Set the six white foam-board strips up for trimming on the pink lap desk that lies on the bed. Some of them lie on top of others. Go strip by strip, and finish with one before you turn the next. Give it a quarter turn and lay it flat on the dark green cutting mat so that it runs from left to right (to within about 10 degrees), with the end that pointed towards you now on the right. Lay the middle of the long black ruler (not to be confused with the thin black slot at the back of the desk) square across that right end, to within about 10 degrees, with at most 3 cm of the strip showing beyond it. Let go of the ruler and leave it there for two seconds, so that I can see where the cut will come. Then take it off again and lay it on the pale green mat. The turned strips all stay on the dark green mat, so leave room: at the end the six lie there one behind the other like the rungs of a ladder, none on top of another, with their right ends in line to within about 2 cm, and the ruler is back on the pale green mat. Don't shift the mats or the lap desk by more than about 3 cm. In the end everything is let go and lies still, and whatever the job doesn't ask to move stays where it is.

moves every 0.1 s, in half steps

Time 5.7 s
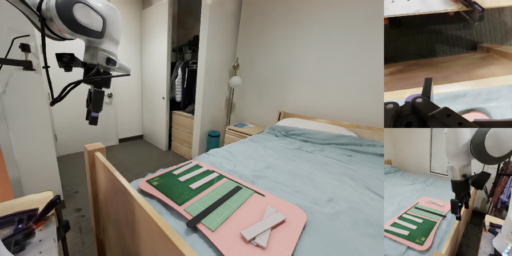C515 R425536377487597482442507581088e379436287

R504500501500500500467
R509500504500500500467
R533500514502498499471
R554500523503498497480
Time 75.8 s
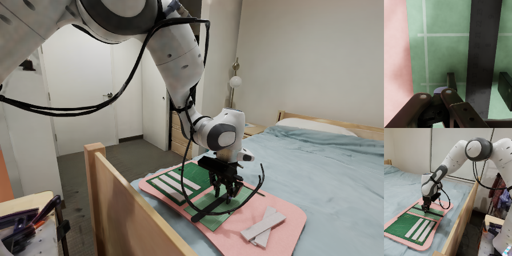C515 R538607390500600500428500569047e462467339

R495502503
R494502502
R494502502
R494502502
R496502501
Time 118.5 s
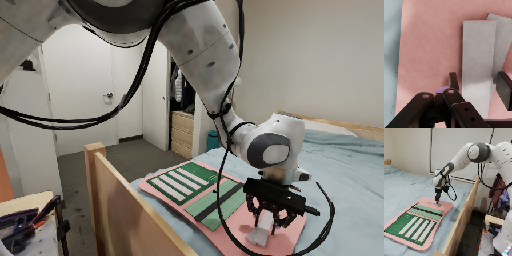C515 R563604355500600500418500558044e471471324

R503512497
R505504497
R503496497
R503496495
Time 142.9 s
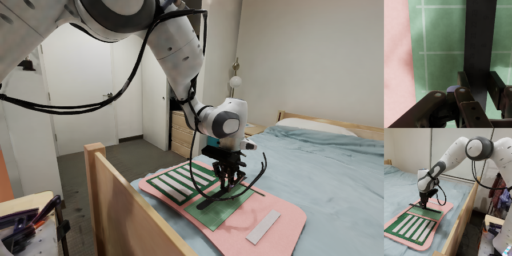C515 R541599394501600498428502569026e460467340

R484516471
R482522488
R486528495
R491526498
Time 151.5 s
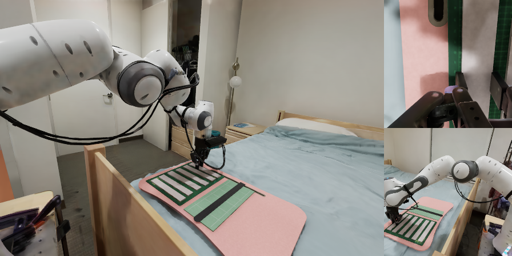C515 R518608455498600500432499427030e460496361

R507500504
R507500502
R504500499
hold
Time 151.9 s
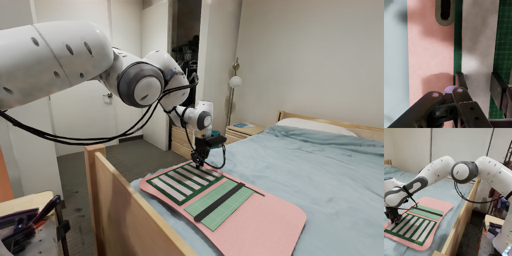C515 R519608455500600500433500426030e459497361

hold
hold
R499500498500502500514
R499500498500502500514
R499488498500502500514
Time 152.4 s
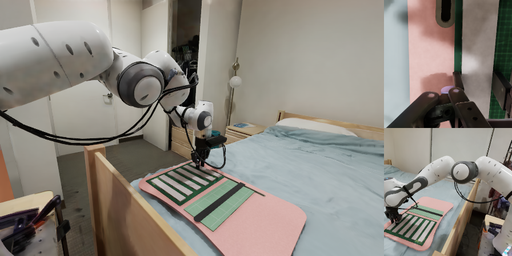C515 R519608455500600500433500426040e459497361

R498476499500500500508
R498452492501506502500
R500430484501510502500
R507424448499534502500
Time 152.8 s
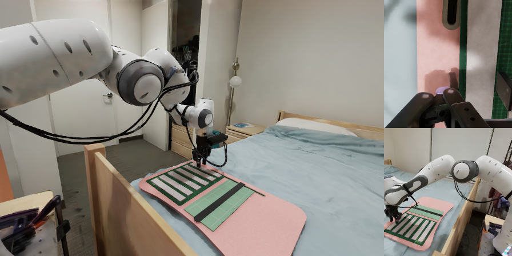C515 R522604455502600501431502427044e459495360

R510426413497558505500
R513446370498584507500
R514464343500600506500
R513478327500610506500
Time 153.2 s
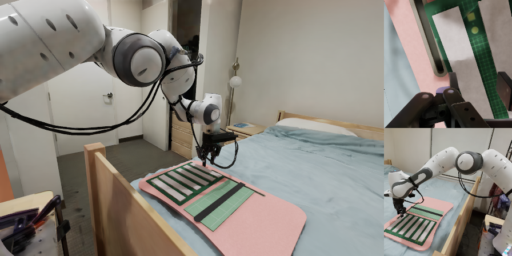C515 R528598444503600501412503452044e461486355

R509484319500616506500
R504482321500618506500
R500480324502618506500
R500486330502618506500
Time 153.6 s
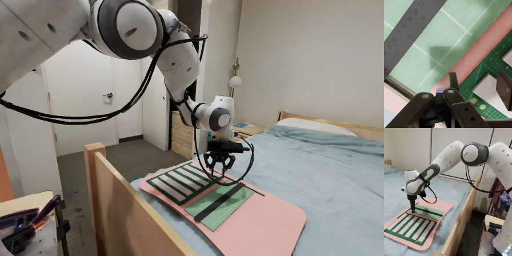C515 R537598417502600500401502514044e462474346

R498494333502616506500
R494510355502602506500
R490522378503590505500
R479530421503564505500
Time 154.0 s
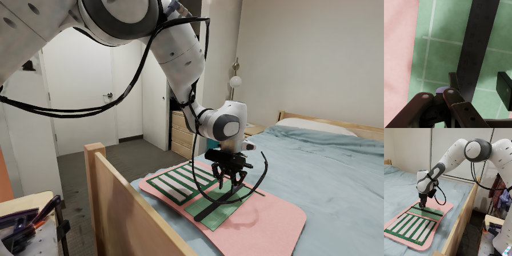C515 R542601397502600499416502555044e462469341

R473532455503542505500
R468526482503524503500
R470522496503516503500
R473516499503512503500
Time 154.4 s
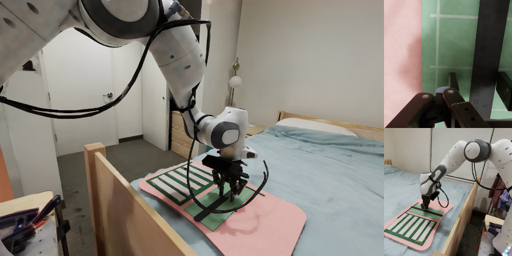C515 R542606392502600499425502566044e462469340

R477512500501510504500
R477506500501510504500
R477506500501510504500
R479506499501510504500
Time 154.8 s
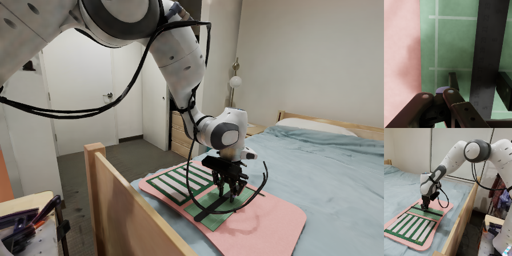C515 R541606392502600499425502566044e462469340

R477506500501508504500
R480506501501506504500
R484502500
R487500499
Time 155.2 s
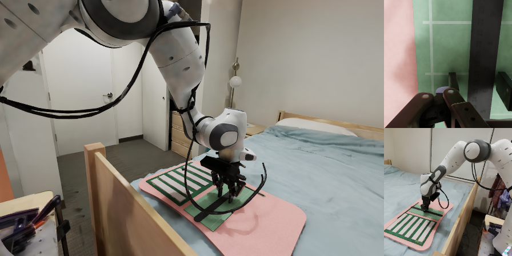C515 R540607392501600500427501569044e462469340

R488500501
R487500499
R487500499
R489500499
R489500499
R491500498
R491500498501500502460
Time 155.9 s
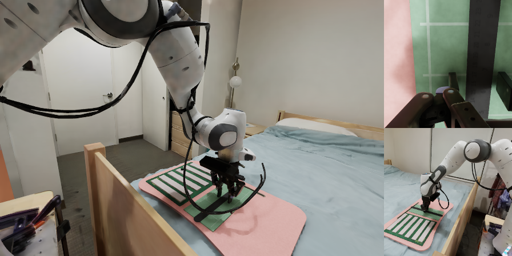C515 R540607392501600500428501569044e462469341

R491500498501500502460
R494500500501500502460
R492502502501500502469
R494502502501498502473
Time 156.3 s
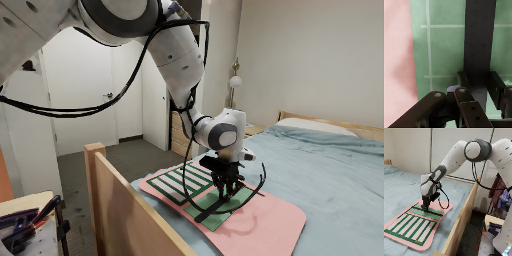C515 R539607391501600500428501569026e462468340

R494502502501498502473
R494504502501498502473
R494504502
R494490502
R494476502
R495452512
R497430519
R501420556
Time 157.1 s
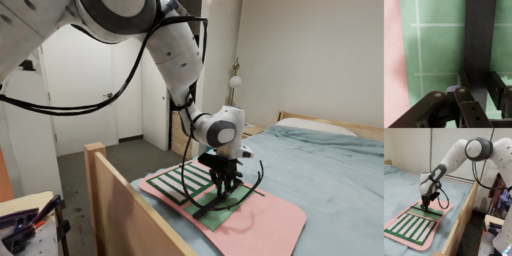C515 R537604394500600501427500569026e460467341

R505418590
R507436635498496501490
R512456667
R518476682
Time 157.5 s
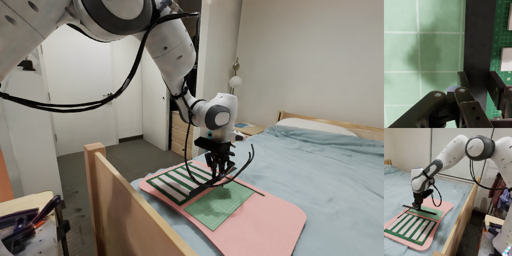C515 R533594413499600501426499567026e457468346

R529494685498496499490
R539514653
R547526622
R553540573
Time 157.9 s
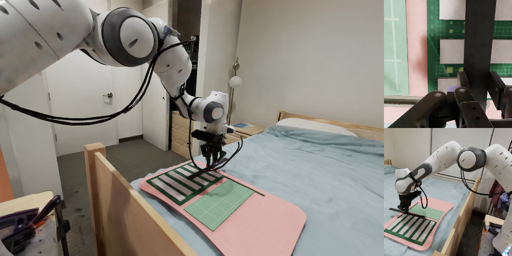C515 R530596436498600500425498566026e457479356

R555546537
R553546513
R548542502
R546528500
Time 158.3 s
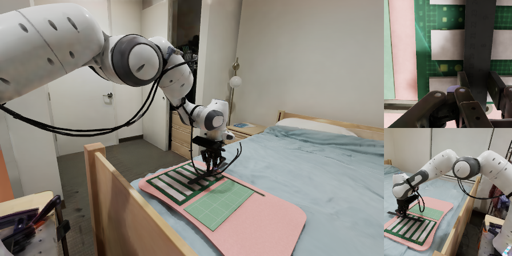C515 R531605439497600500425498566026e459489359

R546518500498500494490
R546506500500500492490
R543504497500500494490
R540502495498500494490
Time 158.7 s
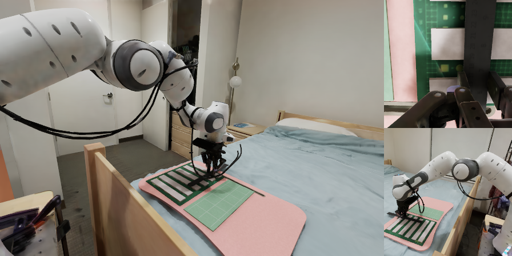C515 R532606439497600500425498566026e459491360

R540502495498500494490
R540502495498500494490
R540502495498500494490
R538502496498500494490
R536502495498500494490
R531500494
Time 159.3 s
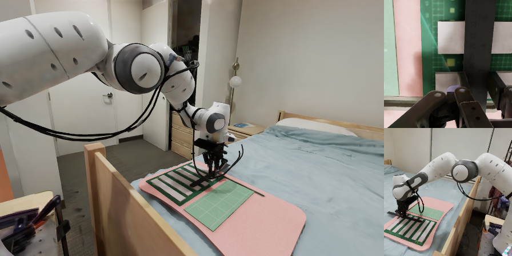C515 R534607439498600500425499566026e460493360

R521500494
R515498496
R514498496
R514498496
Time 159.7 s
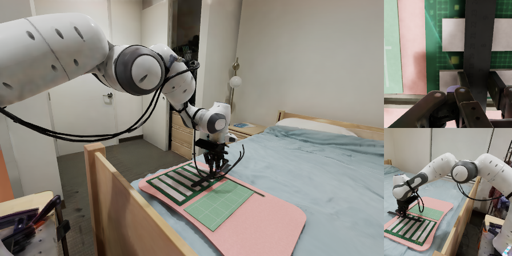C515 R535607439499600500425499566026e460493359

R512498497499498496519
R512498497499498496519
R512490497499500496519
R512482497499500496512
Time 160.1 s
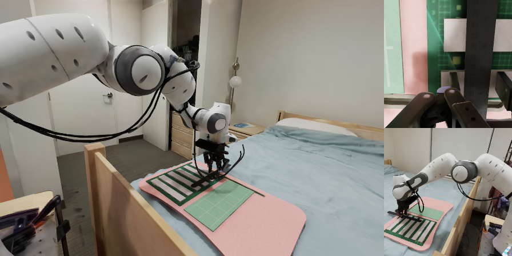C515 R536607439499600500425499566042e460493359

R510464499
R508448500
R506432500
R502416501
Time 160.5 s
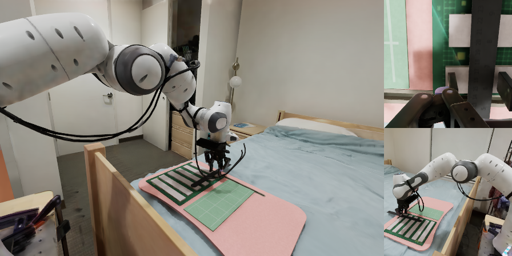C515 R537606439500600500425500566045e460493359

R498416501
R496422499
R493438498
R491454496
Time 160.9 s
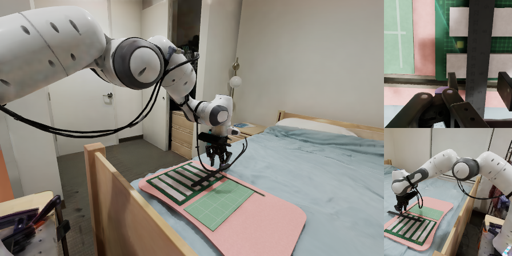C515 R538599439501600500425500566045e460490359

R490464494
R490468494
R490468494
R490468494
R490470494
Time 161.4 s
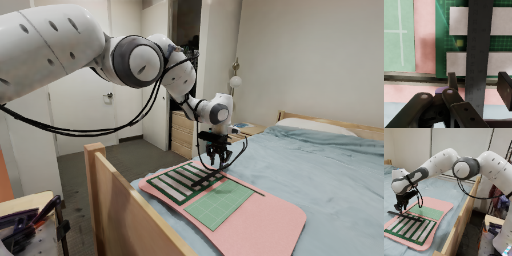C515 R538596439501600500425500566045e459489358

R490476494
R491486496
R493496498
R496504501
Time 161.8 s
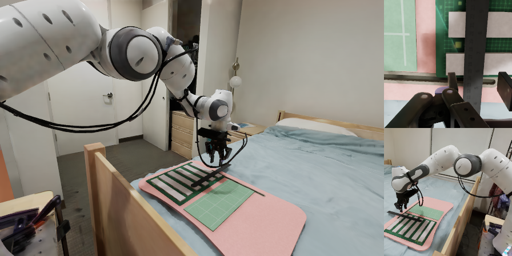C515 R537593438500600499425501566045e459485358

R499508502
R501506504
R503504505
R506502507
R506502507
R506502507
R506502507
R506502507
R506502507
R505502505
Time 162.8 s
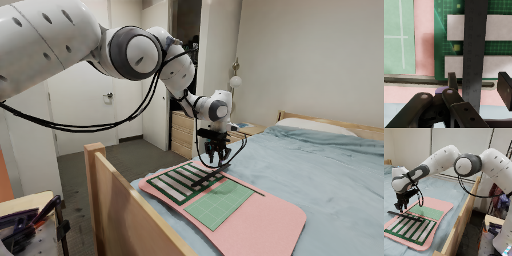C515 R536594438500600499425501566045e459485358

R505502505
R503504503
R503504503
R502504501
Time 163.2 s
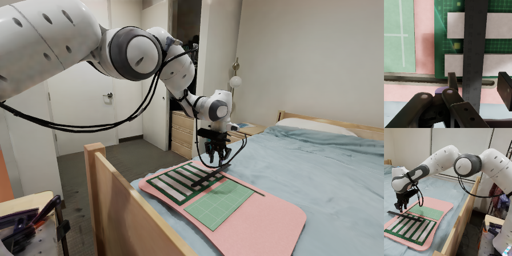C515 R537594439500600500425501566045e459485358

R502504501
hold
hold
hold
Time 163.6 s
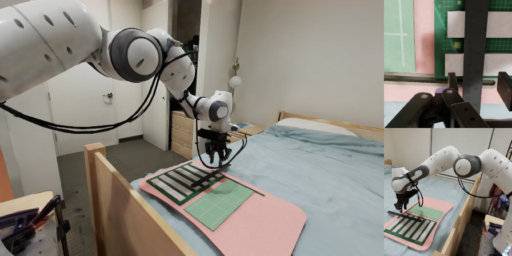C515 R537594439500600500425501566045e459486358

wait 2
R498508499
R496518499
R494534500
R492548500
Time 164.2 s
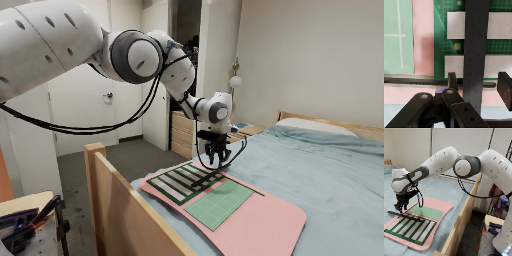C515 R537597439500600500425500566045e459487358

R490554501
R490556501
R492546500
R494536502
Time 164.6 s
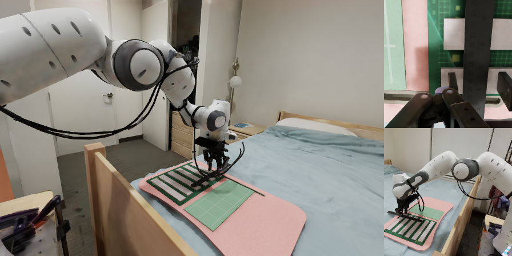C515 R535605439500600500425500566045e460491359

R498520501
R501510502
hold
hold
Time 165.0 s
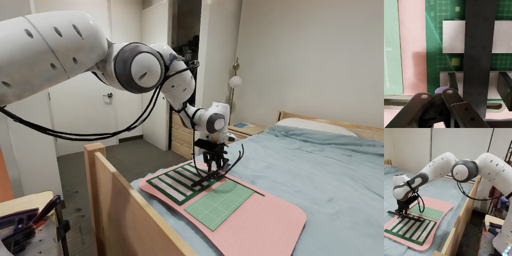C515 R535607439500600500425500566045e460492359

hold
hold
R500502500500498500460
R500502500500498500460
R500502500500498500460
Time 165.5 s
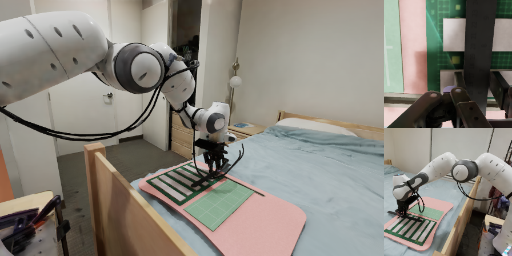C515 R535606439501600500425500566032e460492359

R498504499501500502468
R498504499499500502473
R498504499499500502473
R498504499499500502473
R498504499
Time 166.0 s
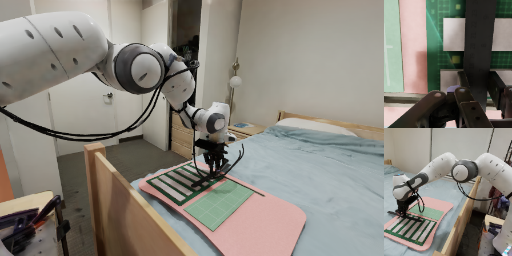C515 R535607439501600500425500566026e460492359

R498490499
R498476499
R497454490
R499432480
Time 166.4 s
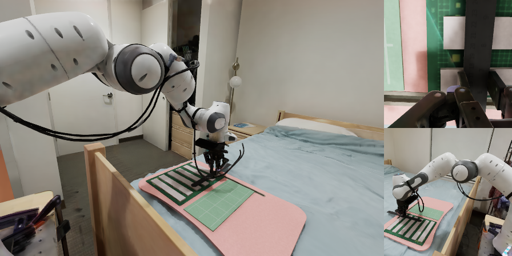C515 R536606439501600500425500566026e460492359

R499422436
R501416394499502502490
R498432339
R497448304501502502490
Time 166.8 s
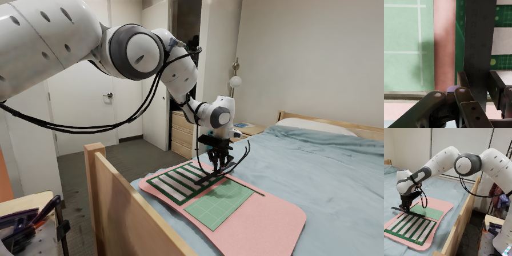C515 R540599428501600499427501568026e460483354

R490462287
R480470286501500502490
R470478320
R464486358502500501490
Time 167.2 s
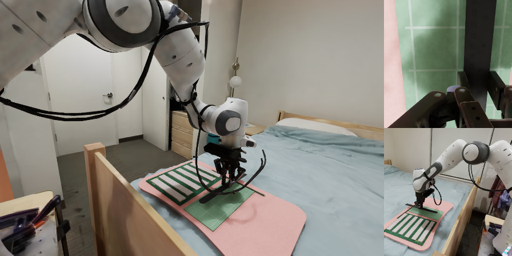C515 R543599401500600498428501569026e462471343

R462500413
R464514452
R469522477
R476524488
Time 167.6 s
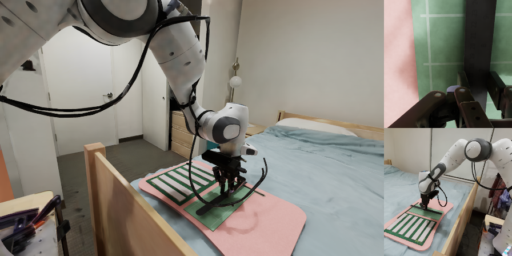C515 R540603393499600498428501570026e462468340

R483522492
R488518493
R490510494
R490504494
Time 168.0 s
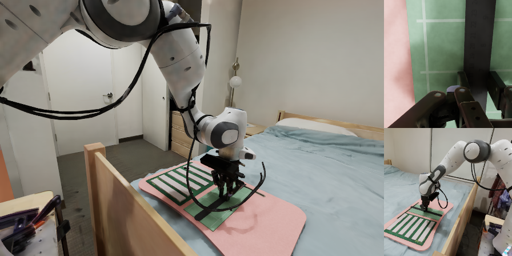C515 R540606393500600498428501570026e462470341

R490500494
R490500494
R490500494
R490500494
R490500494
